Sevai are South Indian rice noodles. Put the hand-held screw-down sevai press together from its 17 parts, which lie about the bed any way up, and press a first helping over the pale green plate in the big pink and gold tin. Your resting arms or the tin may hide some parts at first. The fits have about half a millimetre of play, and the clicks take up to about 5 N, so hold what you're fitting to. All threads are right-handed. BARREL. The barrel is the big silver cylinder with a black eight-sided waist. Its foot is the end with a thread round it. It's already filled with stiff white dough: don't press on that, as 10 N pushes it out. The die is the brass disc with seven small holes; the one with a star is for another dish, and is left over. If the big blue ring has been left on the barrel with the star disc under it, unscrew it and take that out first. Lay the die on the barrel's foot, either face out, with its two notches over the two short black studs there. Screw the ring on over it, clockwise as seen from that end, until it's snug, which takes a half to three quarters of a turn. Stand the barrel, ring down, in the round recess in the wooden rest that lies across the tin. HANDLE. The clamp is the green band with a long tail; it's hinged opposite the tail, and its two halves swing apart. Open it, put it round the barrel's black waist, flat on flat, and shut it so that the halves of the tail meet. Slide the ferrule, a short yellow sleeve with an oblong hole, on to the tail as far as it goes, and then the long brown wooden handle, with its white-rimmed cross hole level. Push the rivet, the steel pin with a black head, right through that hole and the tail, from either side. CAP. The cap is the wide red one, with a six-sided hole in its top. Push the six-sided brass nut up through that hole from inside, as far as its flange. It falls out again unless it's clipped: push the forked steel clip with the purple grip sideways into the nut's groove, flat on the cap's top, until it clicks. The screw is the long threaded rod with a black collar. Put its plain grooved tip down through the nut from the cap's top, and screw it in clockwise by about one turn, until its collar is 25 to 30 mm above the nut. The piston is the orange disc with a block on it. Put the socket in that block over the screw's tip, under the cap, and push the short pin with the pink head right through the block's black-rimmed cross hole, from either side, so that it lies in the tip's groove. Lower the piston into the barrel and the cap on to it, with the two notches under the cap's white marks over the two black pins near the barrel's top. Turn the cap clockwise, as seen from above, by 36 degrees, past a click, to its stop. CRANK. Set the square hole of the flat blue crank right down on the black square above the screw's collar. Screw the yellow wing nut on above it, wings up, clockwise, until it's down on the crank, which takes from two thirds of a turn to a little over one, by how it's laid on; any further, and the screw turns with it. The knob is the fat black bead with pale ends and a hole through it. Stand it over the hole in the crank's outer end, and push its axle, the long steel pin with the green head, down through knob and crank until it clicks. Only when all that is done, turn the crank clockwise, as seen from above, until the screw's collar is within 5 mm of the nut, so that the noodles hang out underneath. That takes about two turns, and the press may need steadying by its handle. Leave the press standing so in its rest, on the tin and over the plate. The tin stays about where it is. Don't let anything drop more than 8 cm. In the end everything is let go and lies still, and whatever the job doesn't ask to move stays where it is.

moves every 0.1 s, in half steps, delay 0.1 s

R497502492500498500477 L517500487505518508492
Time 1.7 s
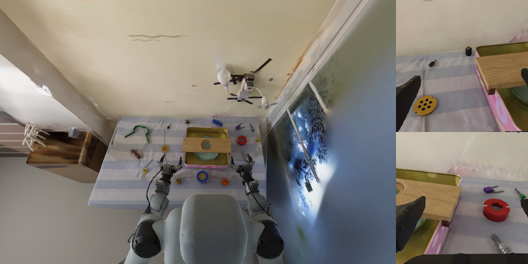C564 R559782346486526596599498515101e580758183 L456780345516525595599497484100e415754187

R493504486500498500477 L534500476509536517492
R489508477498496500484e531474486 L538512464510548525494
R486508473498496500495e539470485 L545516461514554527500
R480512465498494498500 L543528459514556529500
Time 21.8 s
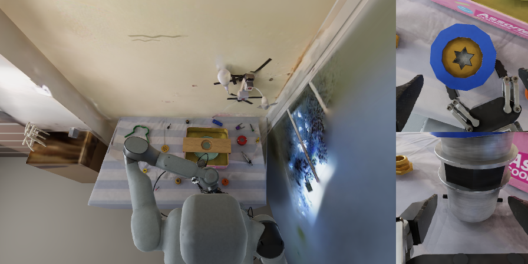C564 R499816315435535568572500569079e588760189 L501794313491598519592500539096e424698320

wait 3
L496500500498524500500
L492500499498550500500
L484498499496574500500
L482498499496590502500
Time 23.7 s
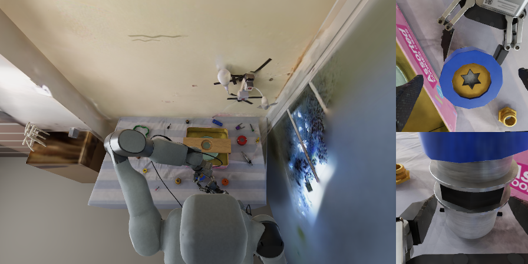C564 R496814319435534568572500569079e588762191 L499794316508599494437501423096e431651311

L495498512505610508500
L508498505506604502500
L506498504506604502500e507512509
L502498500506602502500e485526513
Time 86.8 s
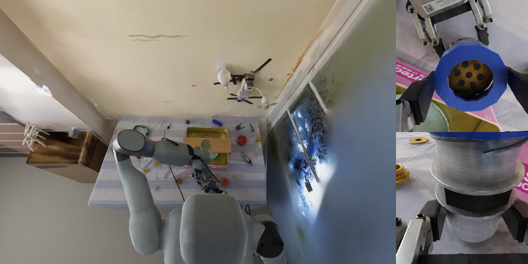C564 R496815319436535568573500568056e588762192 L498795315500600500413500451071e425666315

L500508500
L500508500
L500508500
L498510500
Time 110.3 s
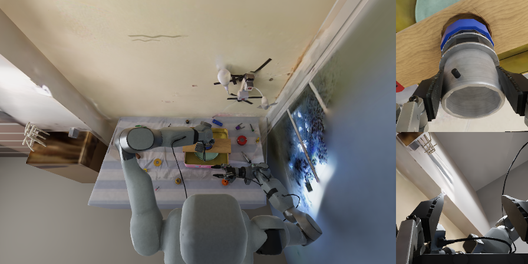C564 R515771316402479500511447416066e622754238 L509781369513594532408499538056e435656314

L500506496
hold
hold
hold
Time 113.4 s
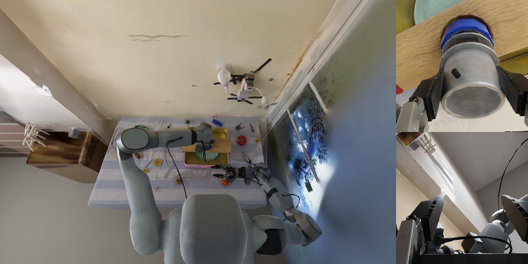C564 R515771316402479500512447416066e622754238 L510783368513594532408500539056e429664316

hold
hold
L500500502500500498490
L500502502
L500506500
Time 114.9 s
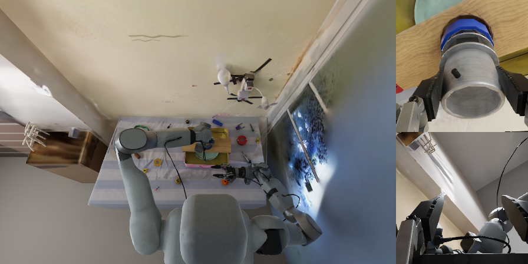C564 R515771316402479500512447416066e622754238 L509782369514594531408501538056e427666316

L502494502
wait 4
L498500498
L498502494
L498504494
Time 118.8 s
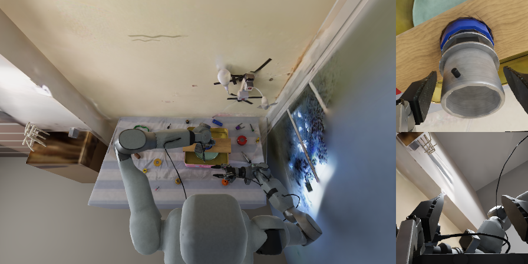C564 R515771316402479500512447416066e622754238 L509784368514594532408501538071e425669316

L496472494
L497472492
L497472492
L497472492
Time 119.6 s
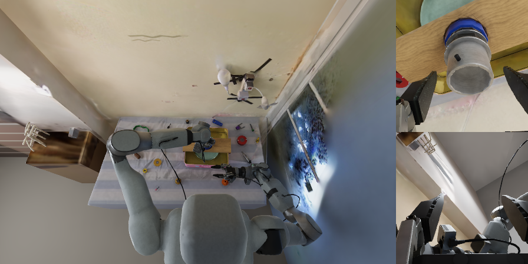C564 R515771316402479500512447416066e622754238 L506773365516593533407503536071e415664309

L396444467506468466500
L384444458506464462500
L374454458502458462500
L374460464501454460500
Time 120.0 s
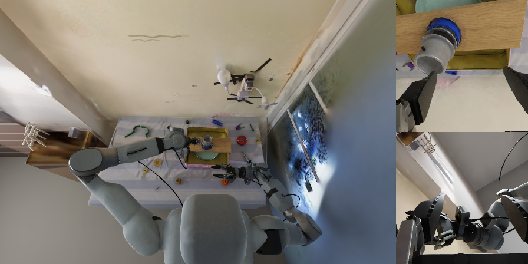C564 R515771316402479500512447416066e622754238 L482762360529585543404527510071e388668286

L373474476496448462500
L373486484494444466500
L372490490492444467500
L372490492492444465500
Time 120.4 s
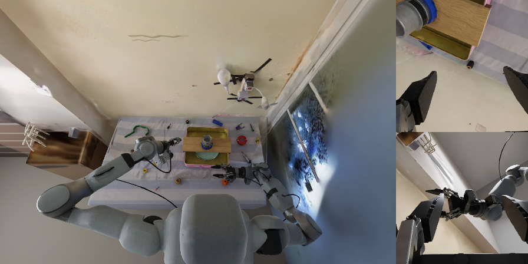C564 R515771316402479500512447416066e622754238 L459758356532580551415548478071e370680259

L372490502492442467500
L371494508490442469500
L372498524486442471500
L371500536482442473500
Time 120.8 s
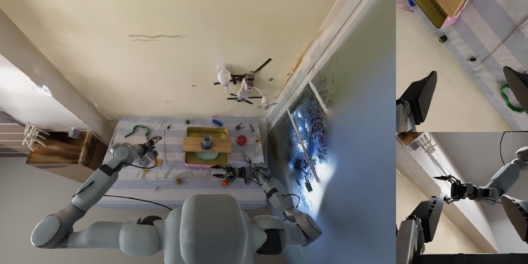C564 R515771316402479500512447416066e622754238 L430757357526578557450562440071e366693237

L371502546482442475500
L369504550482442475500
L369508550480442475500
L369512550478442474500
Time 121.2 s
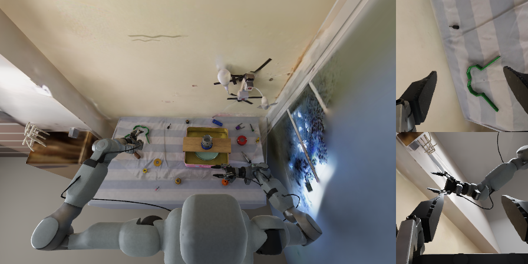C564 R515771316402479500512447416066e622754238 L409758364519581555486558420071e366693237

L379544548479446479500
L385574549481452481500
L399606542481460483500
L407618540483464485500
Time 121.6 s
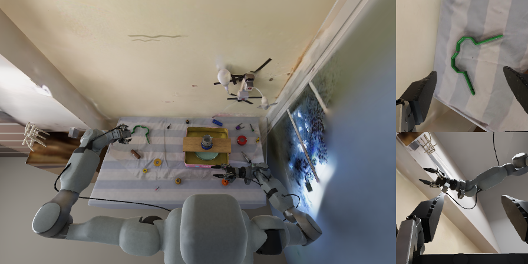C564 R515771316402479500512447416066e622754238 L387767375515585550526546415071e367688248

L413624536483466487500
L413624536483466487500
L418616535483468489500
L420610531485470491500
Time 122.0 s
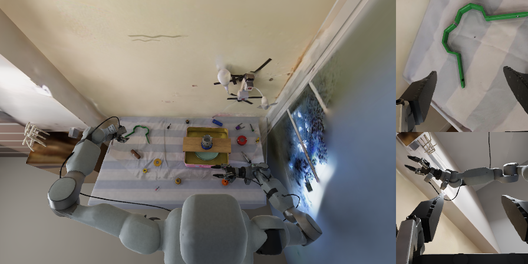C564 R515771316402479500512447416066e622754238 L371793385514589543553530421071e372688270

L436582526490478493500
L449562517492484495500
L469530508496492498500
L486510503
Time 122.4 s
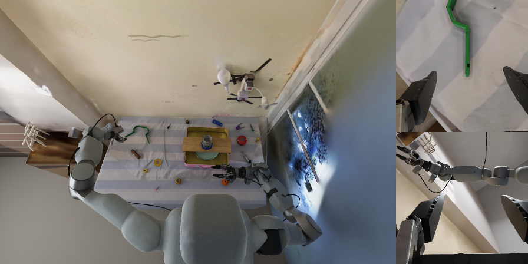C564 R515771316402479500512447416066e622754238 L362806388514591539563523426071e378695282

L496500502
hold
hold
hold
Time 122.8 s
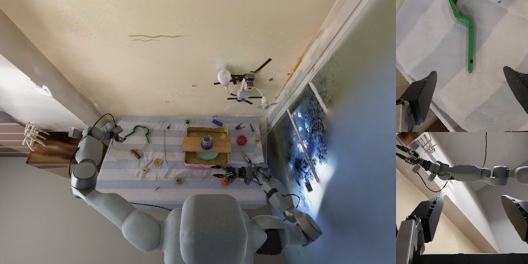C564 R515771316402479500512447416066e622754238 L361806389514591540563523426071e379696283

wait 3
L508516507500500500460
L515532511500500500460
L517544513498502500460
L511546515498502500475
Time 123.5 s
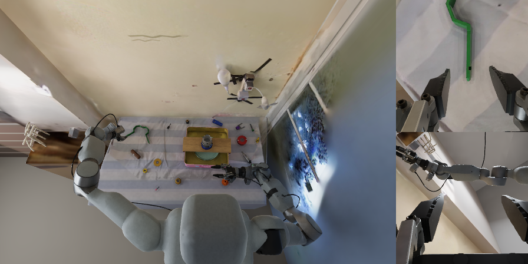C564 R515771316402479500512447416066e622754238 L364811391514591539563522426031e381699287

L503542516500500502487
L499538512500498502495
L498520506
L496506502
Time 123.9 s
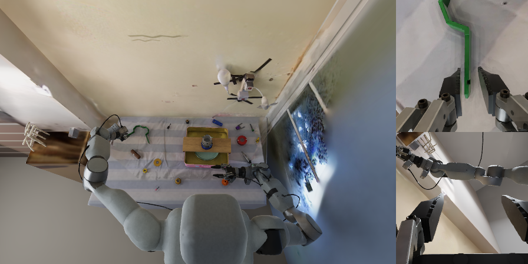C564 R515771316402479500512447416066e622754238 L365818393514591539563522425018e385704291

L496500502
hold
hold
hold
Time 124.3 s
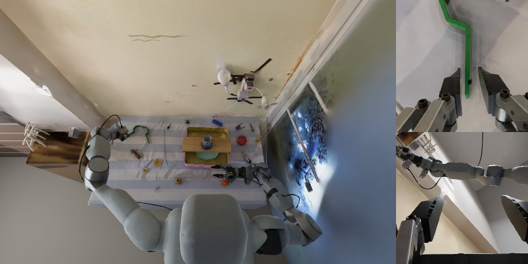C564 R515771316402479500512447416066e622754238 L365818393514591539563523426018e385705291

hold
L500500500500500500482
L500500500500500500482
L500500500500500500490
L498500500500500500495
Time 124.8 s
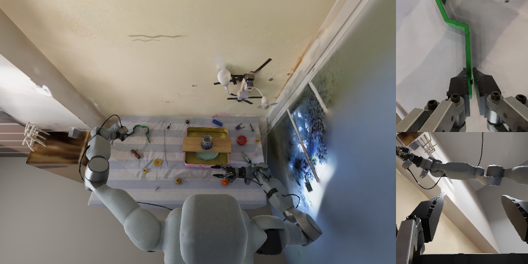C564 R515771316402479500512447416066e622754238 L365818393514591539563523426007e385705291

L498500500500500500495
L500500500500500500495
hold
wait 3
L502482498
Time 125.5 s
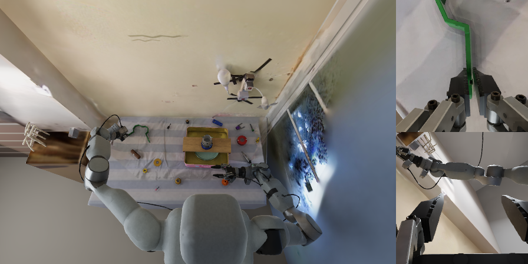C564 R515771316402479500512447416066e622754238 L365818394514591539563523426007e385704291

L502464496
L507434488498502498495
L513414481494504496495
L547402481503500488496
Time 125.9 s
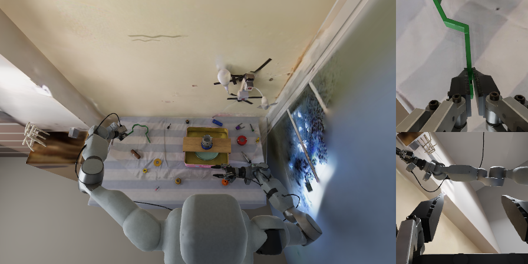C564 R515771316402479500512447416066e622754238 L366808390516592536562519424005e380697285

L577398483513496483496
L602402477517498481496
L612404479521498479496
L624420478519496479496
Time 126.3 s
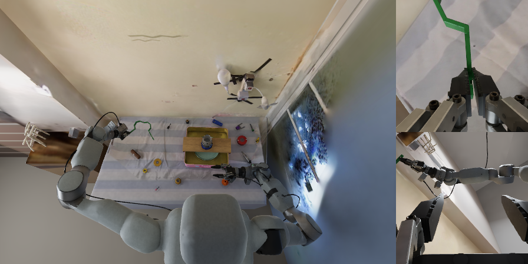C564 R515771316402479500512447416066e622754238 L382789386524585546567520429005e372689269

L628434472513496479496
L638456469507500480496
L638472469503500482496
L639484465499500482496
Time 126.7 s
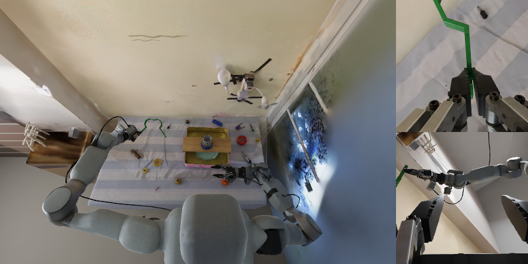C564 R515771316402479500512447416066e622754238 L407781380533579552572514433005e368689257

L635484465499500484496
L633486463495500490496
L633486463490500493496
L637482465488504499496
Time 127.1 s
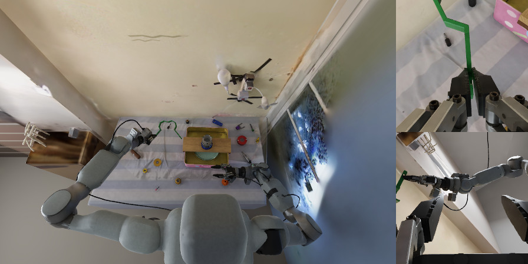C564 R515771316402479500512447416066e622754238 L430778374538577551575507434005e368689257

L637482465486506503496
L636476467486506503496e527460576
L632474469486504505496e538448587
L624472468483506513496
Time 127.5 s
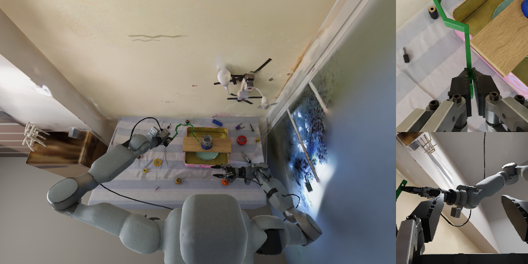C564 R515771316402479500512447416066e622754238 L460775366537584540574499433005e375682272

L624468468483506517496
L616462475485506517496
L600464478487508519496e620370590
L557490492493504516496e596404558
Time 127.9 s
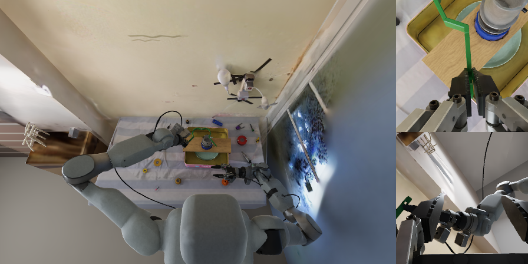C564 R515771316402479500512447416066e622754238 L485769358529592526572497430005e389668290

L526512504499502510497
L502518502
L502506500e514488505
Le510486501
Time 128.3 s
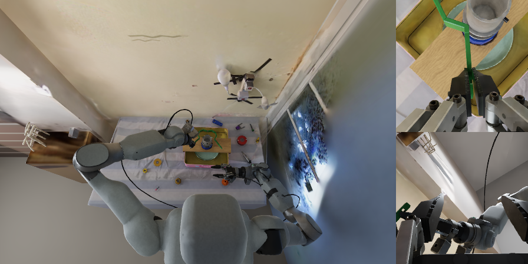C564 R515771316402479500512447416066e622754238 L488771358525594525571500429005e399659297

L498496504
L498496504
L500498502
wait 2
L502510502498498500496
L506524502
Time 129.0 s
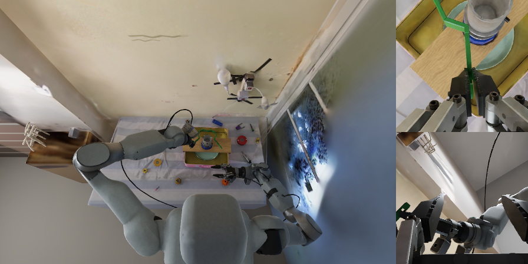C564 R515771316402479500512447416066e622754238 L488771359525594525571500430005e401657297

L504534500e533480514
L500536496e539472515
L492534499
L494534500
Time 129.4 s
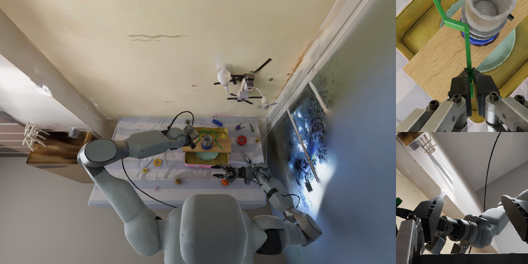C564 R515771316402479500512447416066e622754238 L489777359525594525572499430005e406655300

L498536498e529490514
L498536498e535484516
L494534500
L494534502
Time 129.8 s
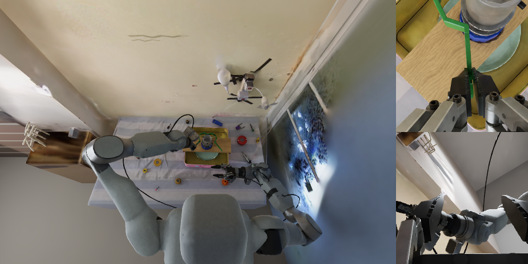C564 R515771316402479500512447416066e622754238 L489784359525594525572499430005e411654303

L502532494
L507524490e525496514
L507514492e526486508
L505506492
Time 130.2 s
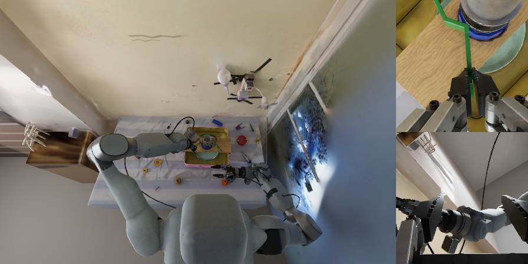C564 R515771316402479500512447416066e622754238 L490789358525594524572499430005e414655305

L509502491
L513500489
L513500489
L513500489
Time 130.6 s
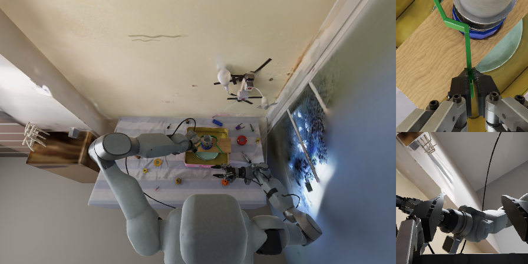C564 R515771316402479500512447416066e622754238 L491789357524594524572499430005e416654306

L511500491e516488503
L508500495e514490501
hold
hold
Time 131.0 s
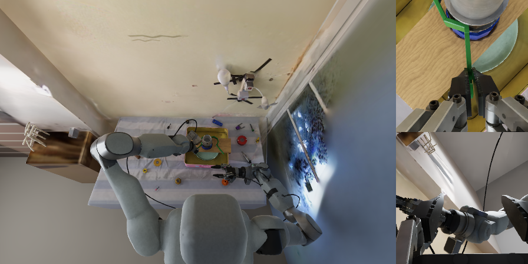C564 R515771316402479500512447416066e622754238 L493789356524594524572499430005e417653306

hold
L504500496502500498496
L505500492504500496496
L507500490
L507500490
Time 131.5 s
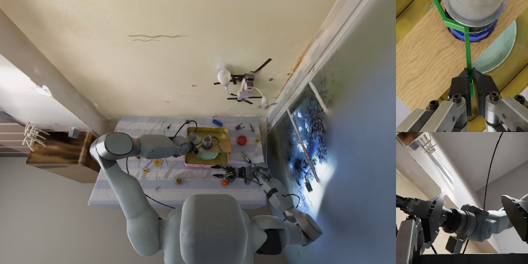C564 R515771316402479500512447416066e622754238 L493789355526593526572500430005e417653306

L509500493
L509500493
L506500494
L506500496
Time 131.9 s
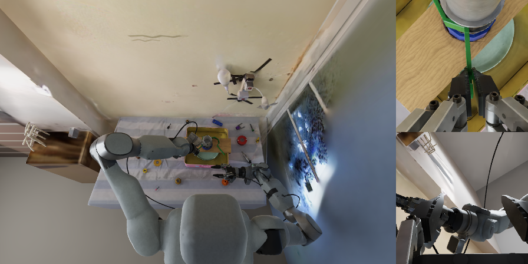C564 R515771316402479500512447416066e622754238 L494789354526593526572500431005e417653306

L506500496
L504500496
L504500496
L504500498
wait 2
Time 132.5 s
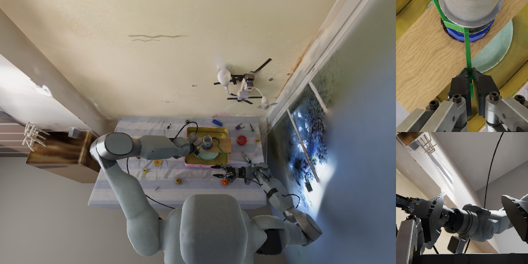C564 R515771316402479500512447416066e622754238 L495789354526593526572500430005e417653306

hold
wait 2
R500500502482504503460
R500500502462510506460
R500504498447514507460
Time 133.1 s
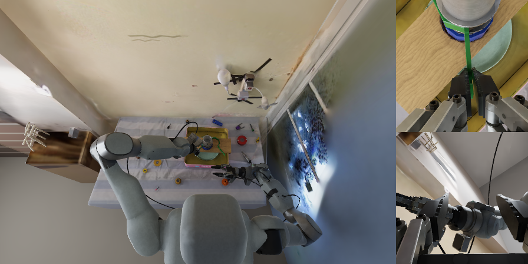C564 R515771318403477507510436424037e622753235 L495789354526593526572500430005e417653306

R502502496441514508463
R500502496439514508474
R500502498439514508489
R504500504439514508500e524462464
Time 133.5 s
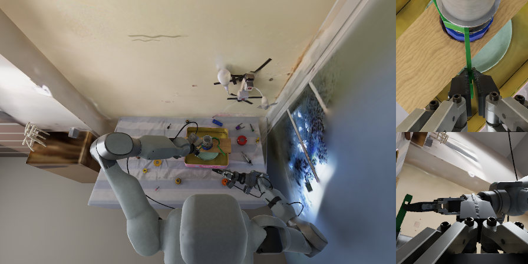C564 R515772319406479528508409458000e625749226 L495789354526593526572500430005e417653306

R505502508439514508500e530456474
R507504512439514506500
R507504516439514508500
R510504525441514508500
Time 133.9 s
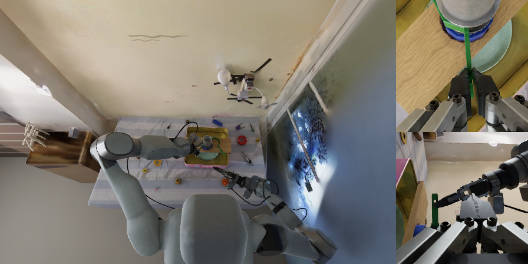C564 R518774324412491547511401502000e629741222 L495789354526593526572500430005e417653306

R512504529441514508500e533452518
R514502533441514508500e536448528
R510504533441512506500
R510502535441512508500
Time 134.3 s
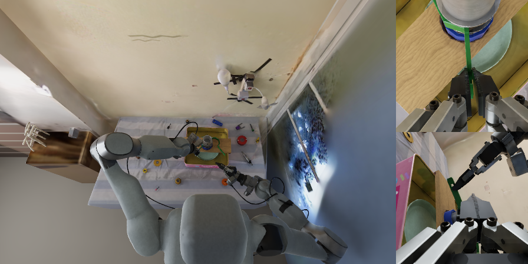C564 R522776332419510558521413544000e634733224 L495789354526593526572500430005e417653306

R512500537441514508500
R515502543443514506500
R517500549443514506500
R524500564443516508500
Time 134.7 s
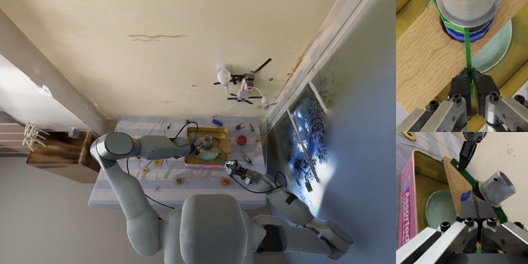C564 R525779340425532557533443575000e637731231 L495789354526593526572500430005e417653306

R527500572443514508500
R535504584443516508500
R538506591445518506500
R529504574451516507500
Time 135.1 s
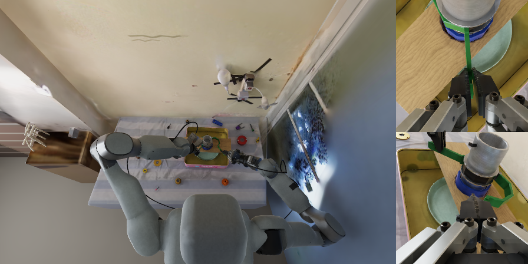C564 R530781352428549548543477588000e634736240 L495789354526593526572500430005e417653306

R522500558457514507500
R512498533476506502500
R505496516
hold
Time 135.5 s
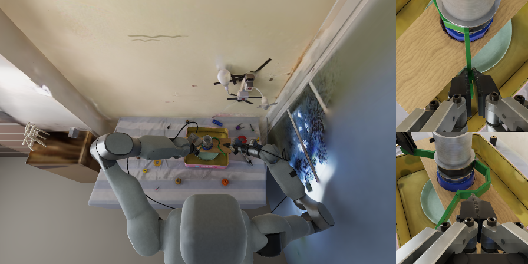C564 R534781362429558540549500587000e630741251 L495789354526593526572500430005e417653306

hold
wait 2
R502518500
R502536500500502500500
R489542485
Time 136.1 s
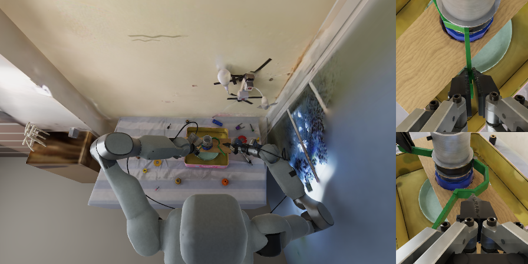C564 R534784362429558541550500587000e630741251 L495789354526593526572500430005e417653306

R478536472
R462518463
R452506461e505496488
R444500464e500500496
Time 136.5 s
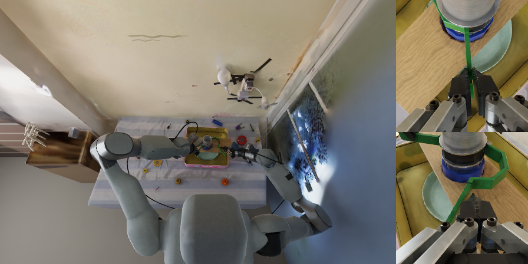C564 R529789358430558541551500586000e629743248 L495789354526593526572500430005e417653306

R442500466
R439496480
R437496486
R460496491
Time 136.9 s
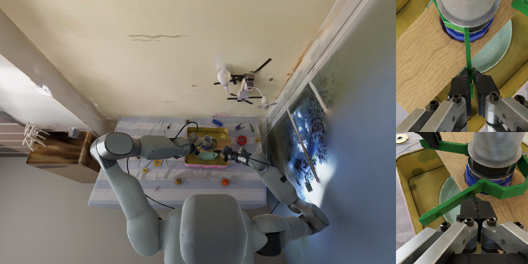C564 R517790353430558541551501586000e627746250 L495789354526593526572500430005e417653306

R466494498e499498520
R468498506e496496526
R466498504
R474498502
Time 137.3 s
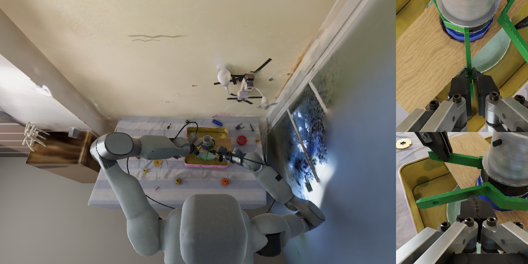C564 R510789353429558541550501587000e625748254 L495789354526593526572500430005e417653306

R480498503
R486498507e503490518
R486498507e505486522
R490500507
